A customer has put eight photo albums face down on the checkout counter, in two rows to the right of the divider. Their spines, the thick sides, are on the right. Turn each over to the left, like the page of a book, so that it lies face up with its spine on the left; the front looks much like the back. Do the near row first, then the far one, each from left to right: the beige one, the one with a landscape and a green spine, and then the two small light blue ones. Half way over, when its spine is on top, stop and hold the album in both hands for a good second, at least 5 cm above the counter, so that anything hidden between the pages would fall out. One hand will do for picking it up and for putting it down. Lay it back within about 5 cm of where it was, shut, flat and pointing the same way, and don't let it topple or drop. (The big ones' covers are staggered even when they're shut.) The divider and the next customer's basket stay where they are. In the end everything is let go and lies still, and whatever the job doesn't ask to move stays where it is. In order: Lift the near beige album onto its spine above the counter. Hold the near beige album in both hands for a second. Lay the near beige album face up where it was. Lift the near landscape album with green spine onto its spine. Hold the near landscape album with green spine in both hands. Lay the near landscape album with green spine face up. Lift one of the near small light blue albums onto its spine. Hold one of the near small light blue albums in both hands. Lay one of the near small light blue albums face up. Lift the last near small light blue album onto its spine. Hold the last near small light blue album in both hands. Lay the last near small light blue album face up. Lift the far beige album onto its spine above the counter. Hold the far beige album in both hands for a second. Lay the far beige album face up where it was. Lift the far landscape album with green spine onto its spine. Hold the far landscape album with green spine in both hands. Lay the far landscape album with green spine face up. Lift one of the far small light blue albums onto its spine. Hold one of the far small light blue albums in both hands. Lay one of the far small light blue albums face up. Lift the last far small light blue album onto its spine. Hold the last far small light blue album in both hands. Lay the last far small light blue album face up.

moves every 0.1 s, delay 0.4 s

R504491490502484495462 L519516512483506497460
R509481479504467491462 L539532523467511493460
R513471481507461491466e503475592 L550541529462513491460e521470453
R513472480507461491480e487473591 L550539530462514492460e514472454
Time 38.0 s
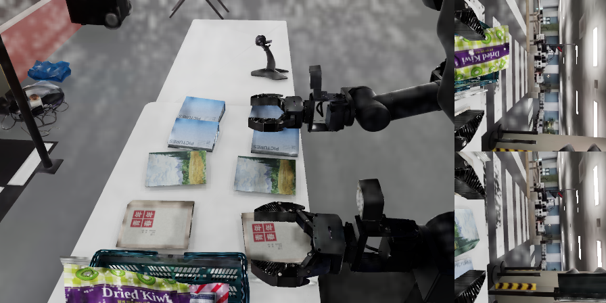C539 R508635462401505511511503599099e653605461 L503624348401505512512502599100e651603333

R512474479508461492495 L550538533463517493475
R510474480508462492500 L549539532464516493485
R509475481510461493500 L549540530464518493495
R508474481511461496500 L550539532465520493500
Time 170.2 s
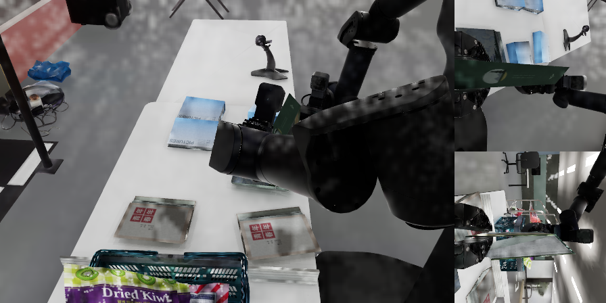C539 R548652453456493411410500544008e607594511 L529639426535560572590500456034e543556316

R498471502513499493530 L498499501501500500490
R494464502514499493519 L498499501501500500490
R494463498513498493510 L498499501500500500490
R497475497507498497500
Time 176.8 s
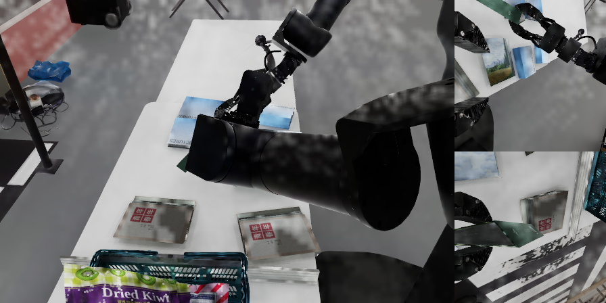C539 R488648460424562481436433537030e586565522 L520623406536560571589500455069e548546303

R483529505509503503490
R495535506505502501490
R499535502
R501527503501500500514
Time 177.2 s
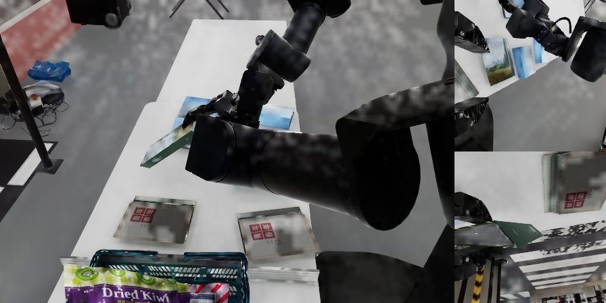C539 R468654462417555508447417518030e568574506 L520623407536560571589500455069e548546303

R502519504501500500512
R503517502501500500521
R506521501501500500515
R506523501501500500522
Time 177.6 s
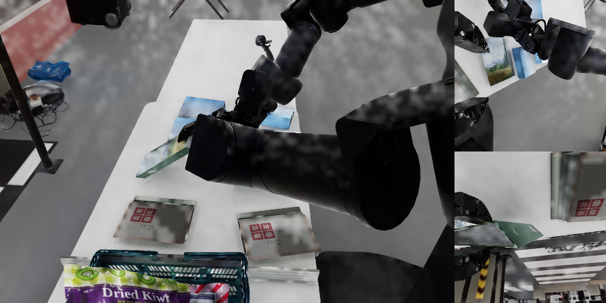C539 R467665463417554511448416516030e566580499 L520623407536560571589500455069e548546303

R504524502501500500516
R503524502501500500517
R503524503501500499511
R501518502501499488516
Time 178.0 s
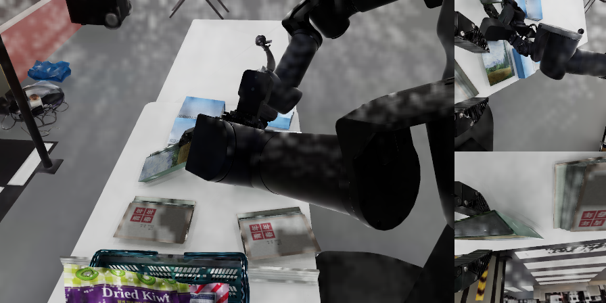C539 R468673463416554511448416516051e567583496 L520623407536560571589500455069e548546303

R499511501501497478512
R498507500501497474516
R499508500501496475512e473474486
R505505500501497484508
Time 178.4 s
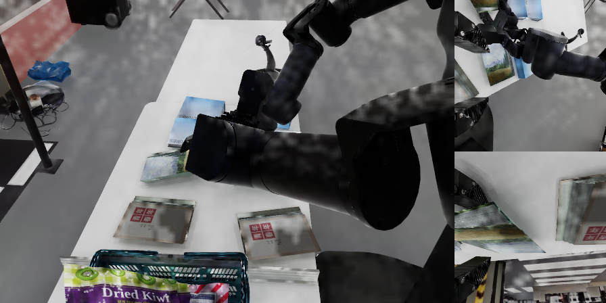C539 R468682464418556511445418516070e566586492 L520623407536560571589500455069e548546303

R511501502502498492500
R518503500502500496500
R518500499
R513501499
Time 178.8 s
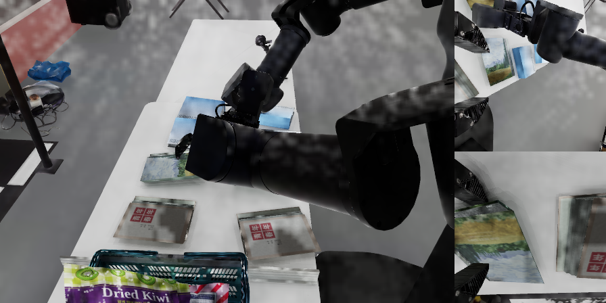C539 R469686462443582507419443513088e559578490 L520623407536560571589500455069e548546303

R506501500
hold
hold
hold
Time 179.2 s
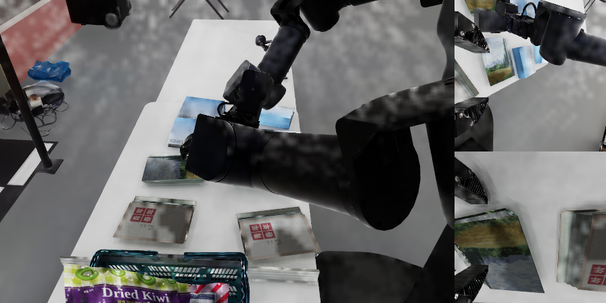C539 R475686462446584508417445512088e558576492 L520623407536560571589500455069e548546303

R503480505491516504500
R504459508483532508500
R503459509477539511460
R504471504475539513460
R510485511474540512460
R510489511474539513472
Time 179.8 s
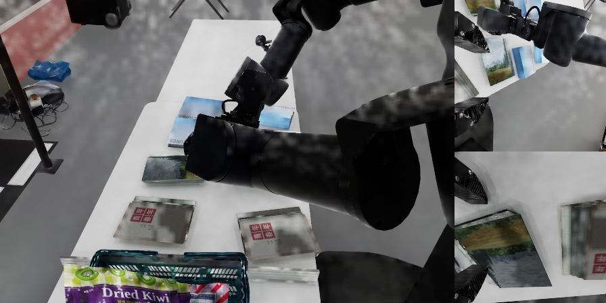C539 R477682464444582510423444529088e561577495 L520623407536560571589500455069e548546303

R510491514474539514486
R511493512474539514493e534519507
R511496513474538514500e532518502
R510496512474536515500
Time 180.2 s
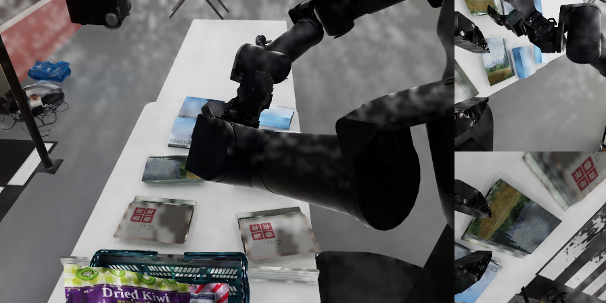C539 R478669467436575517466453581048e574584503 L520623407536560571589500455069e548546303

R512499511473536517500
R512501510473536518500
R513505510473535519500
R512506512474534520500e517523469
